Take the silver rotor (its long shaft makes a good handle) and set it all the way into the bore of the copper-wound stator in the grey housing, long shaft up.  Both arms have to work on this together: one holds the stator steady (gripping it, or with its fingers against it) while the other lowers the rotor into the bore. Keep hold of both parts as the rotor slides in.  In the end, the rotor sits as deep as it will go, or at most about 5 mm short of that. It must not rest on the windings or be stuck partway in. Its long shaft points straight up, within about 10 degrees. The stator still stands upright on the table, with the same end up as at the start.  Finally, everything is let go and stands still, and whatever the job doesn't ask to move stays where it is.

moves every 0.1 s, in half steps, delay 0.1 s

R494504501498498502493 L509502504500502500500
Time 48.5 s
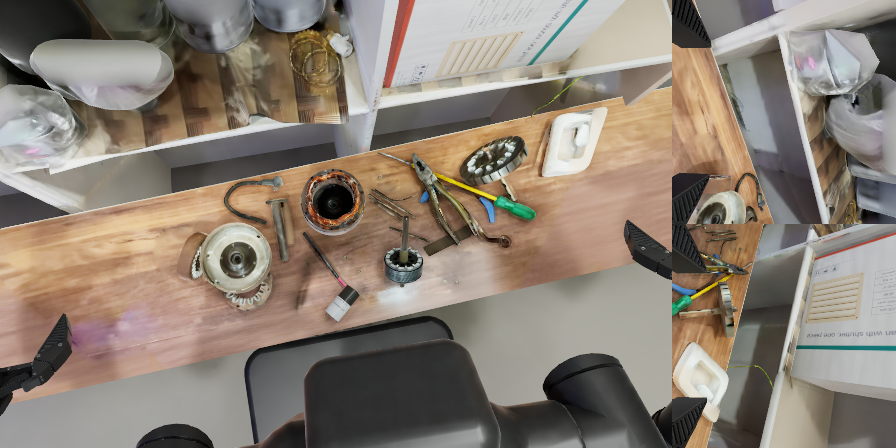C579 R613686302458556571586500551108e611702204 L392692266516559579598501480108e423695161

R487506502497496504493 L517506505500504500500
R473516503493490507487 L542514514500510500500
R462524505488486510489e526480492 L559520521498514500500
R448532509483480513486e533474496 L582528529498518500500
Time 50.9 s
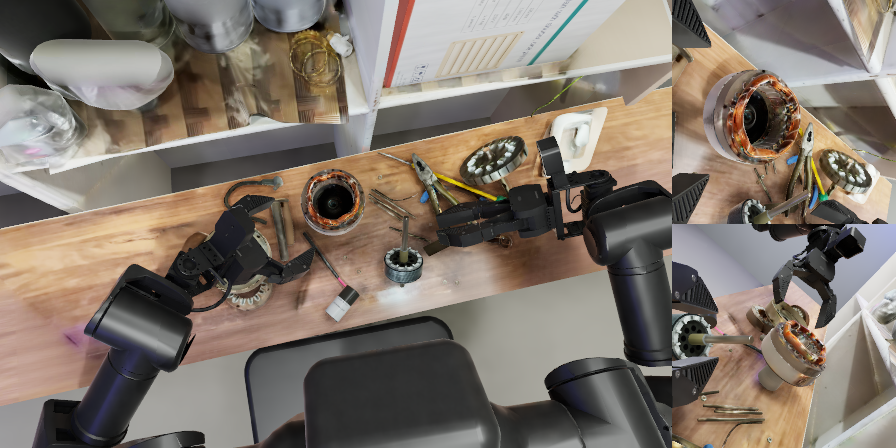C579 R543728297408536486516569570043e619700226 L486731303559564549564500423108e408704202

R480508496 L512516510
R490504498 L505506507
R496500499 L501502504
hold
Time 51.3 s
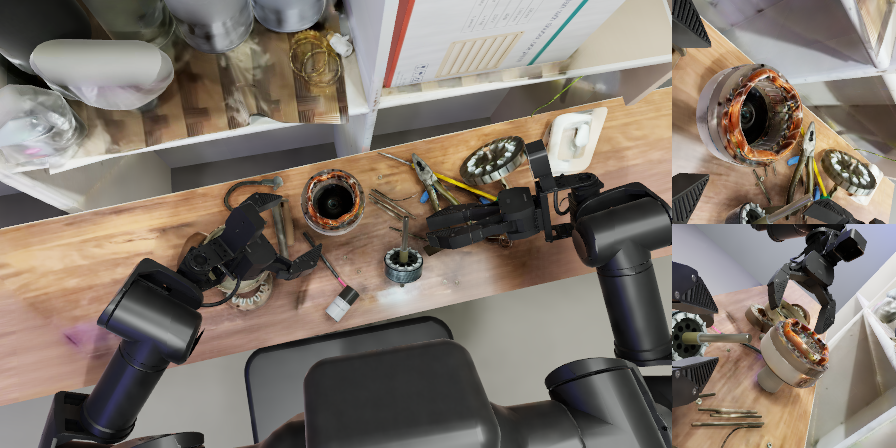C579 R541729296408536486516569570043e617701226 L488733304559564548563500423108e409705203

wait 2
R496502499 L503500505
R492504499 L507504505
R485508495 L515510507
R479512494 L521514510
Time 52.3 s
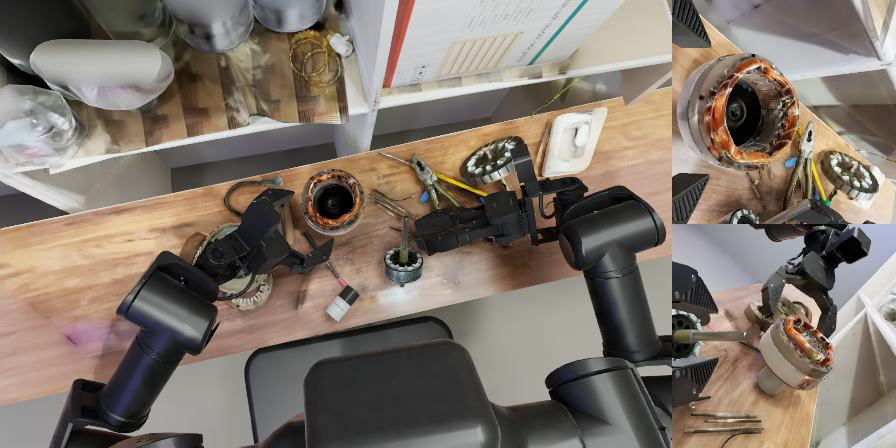C579 R535733295408536486516569570043e614704226 L494737307559564549564500423108e413707207

R475510493 L516516513
R474510495502498500500 L512512510
R480508496 L509508508
R484508497 L507508505
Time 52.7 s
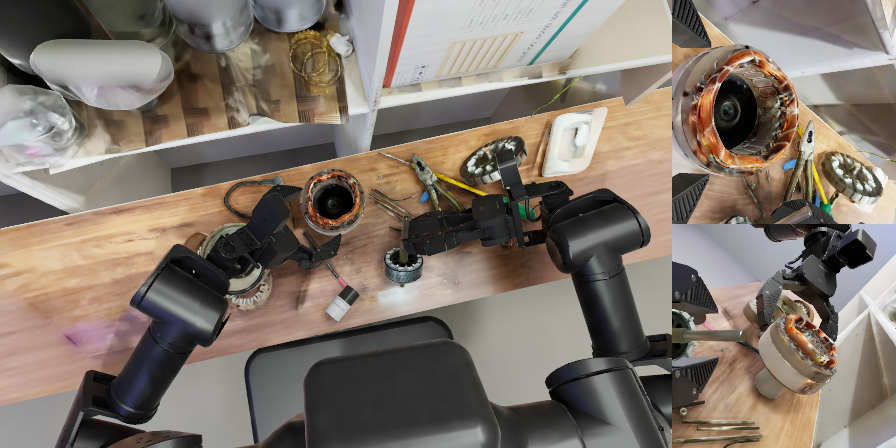C579 R530735294408536485516569571043e612705226 L497741309559564549564500423108e415709209

R490506498 L506504503
R492504499 L504504503
R496502499500500500460 L502502500500500500492
R498500500500500500460 L502502500500500500492
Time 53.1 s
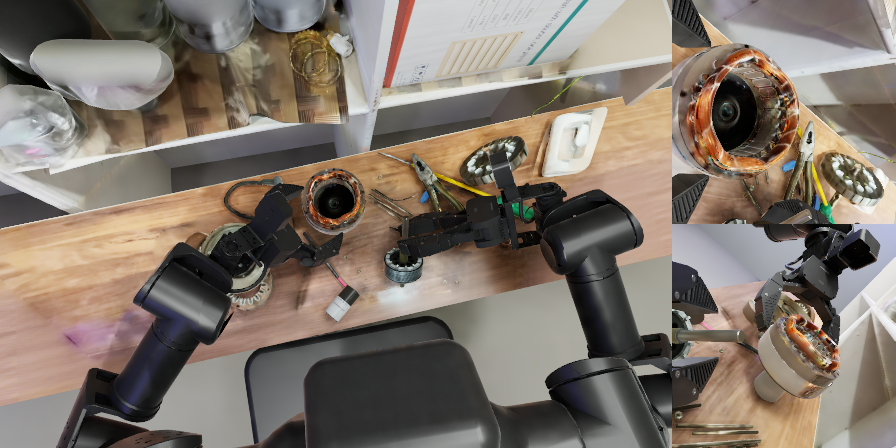C579 R528736294408536485515569571038e611706225 L497741310559564549564500423108e415709210

R500500500500500500467 L500502500500500500493
R500500500500500500487
R500500500500500500490
R500500500500500500490
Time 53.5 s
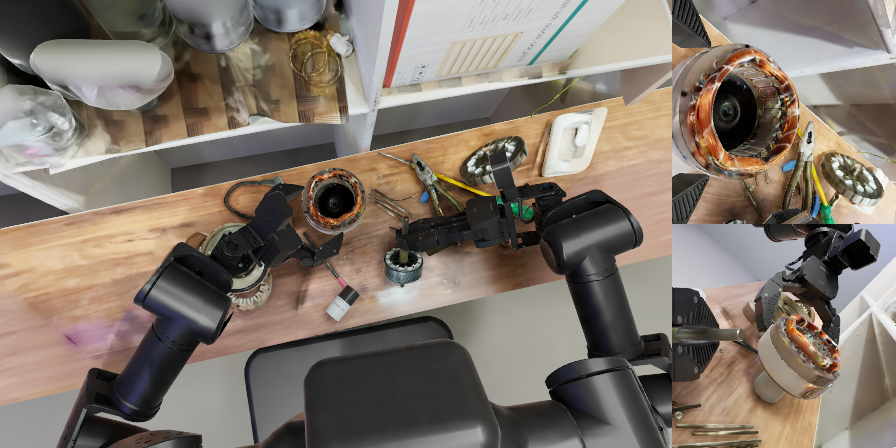C579 R528736294408536485515569571011e611706225 L498741310559564549563500423108e415709210

R500500500500500500490
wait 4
R500494500
R500488500502500500490
R500470500508500501490
R500452500512502502490
R496432501518504501490
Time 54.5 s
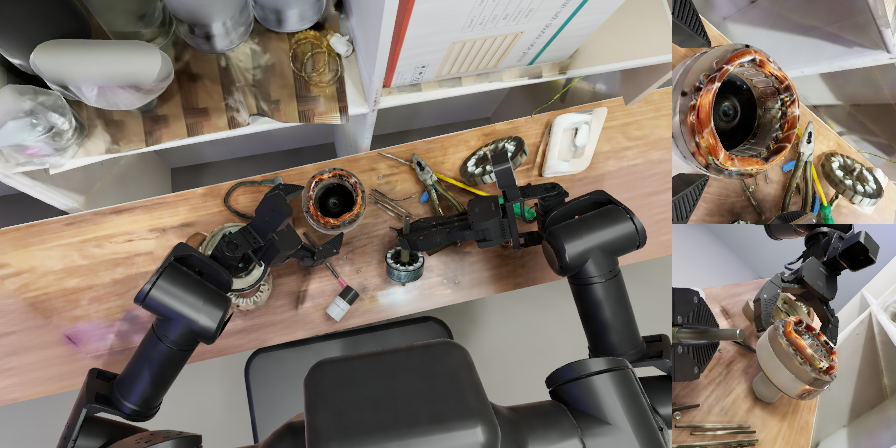C579 R529732294408538488517566573011e611706224 L498741310559564549563500423108e415709210

R494418501524504500490
R494412501532504502490
R493416503536506500490
R491420503538508501490
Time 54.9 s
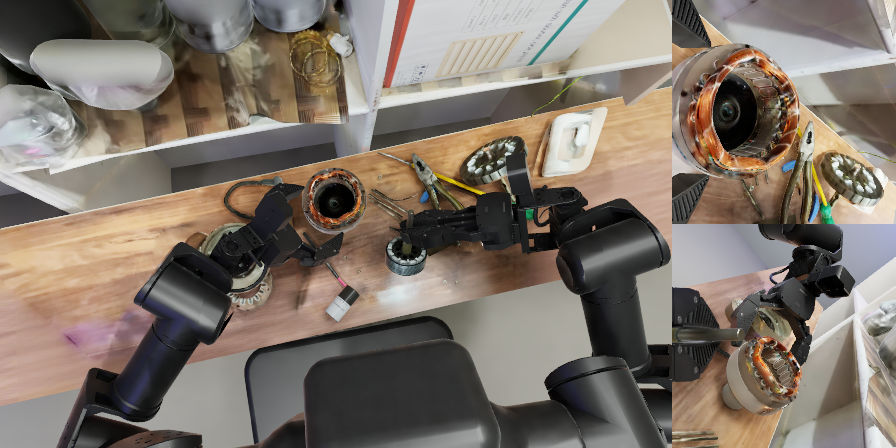C579 R528719295408540498521552583011e610706221 L498741310559564549563500423108e415709210

R491420503539508499490
R487422504537506498490
R482422507539506499490
R464430518536506500490
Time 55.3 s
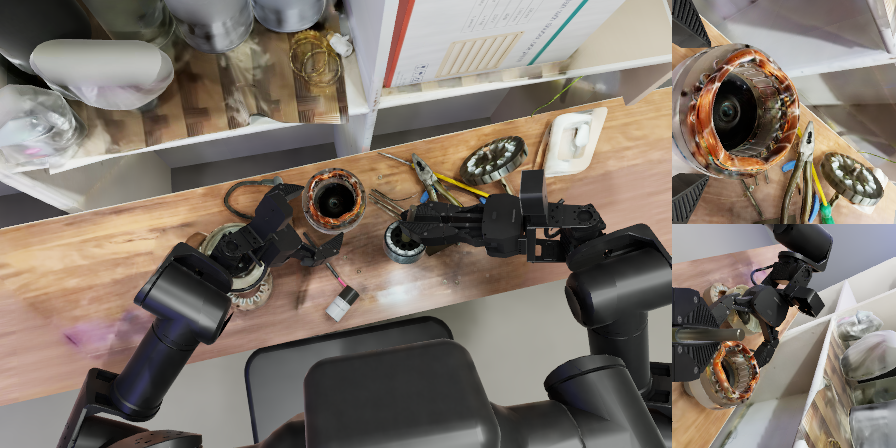C579 R526703297409540515527526593011e607707217 L498741310559564549563500423108e415709210

R447438525535506500490
R430456530526502501490e488512547
R421470531518500501490e489510561
R421480533514498500490
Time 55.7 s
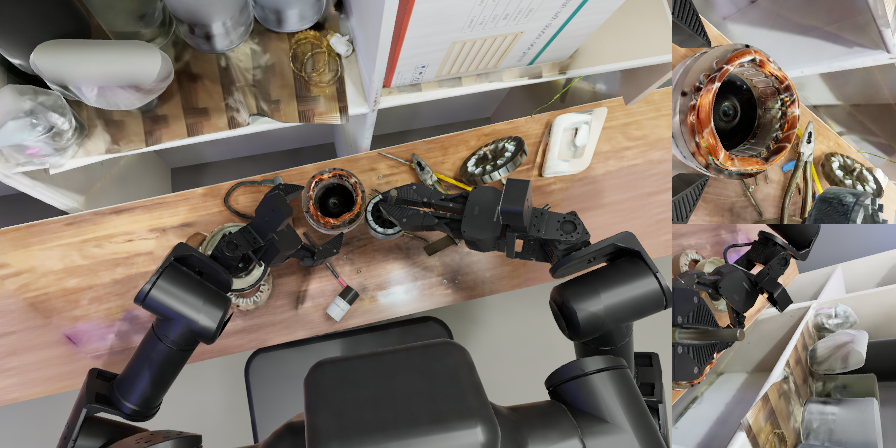C579 R514695304411537527532509594011e604710222 L498741310559564549563500423108e415709210

R421482533514498500490
R425490531512498502490
R430498530512498502490
R452516520508498501490
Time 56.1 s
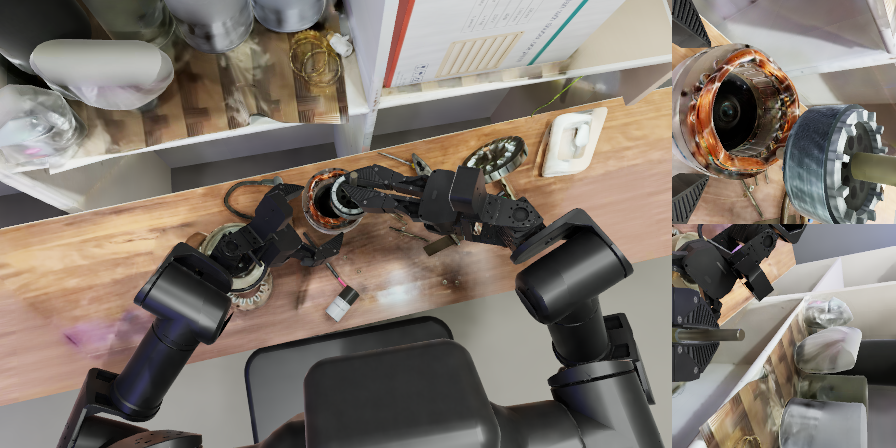C579 R500695311411535530533502594011e601711231 L498741310559564549563500423108e415709210

R472530509
R487536502
R492530501
R494516499
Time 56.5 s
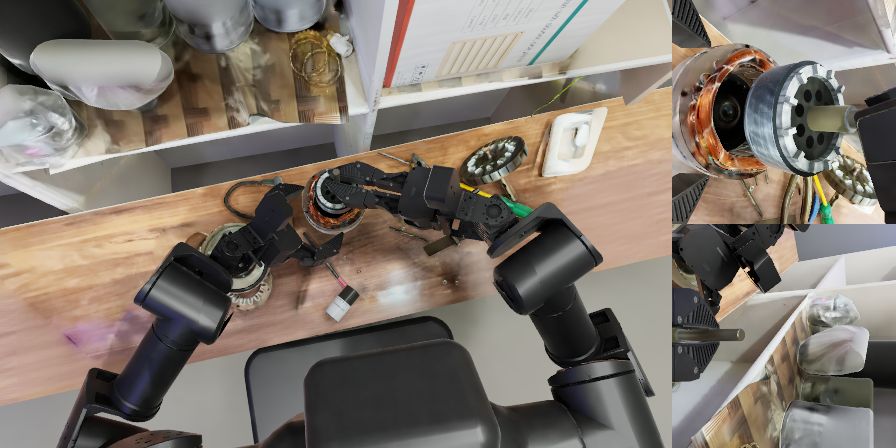C579 R497702312411535530532501595011e600711231 L498741310559564549563500423108e415709210

R496508499
hold
R498494500
R498490500
